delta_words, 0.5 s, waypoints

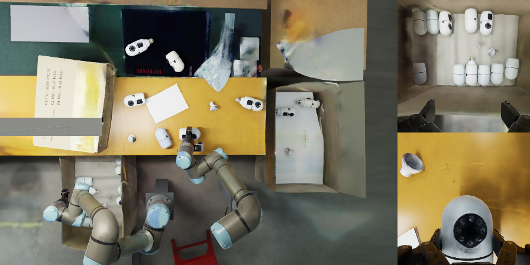R 116 2036 -95, 16 91 39, 0 40 -92, 68. L -595 2147 -487, 0 100 0, 0 0 -100, 88. Camera 2660, 8 100 -4, 100 -8 0

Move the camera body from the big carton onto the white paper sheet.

R left 4 down 24 tipaway 0 open 19 L right 0
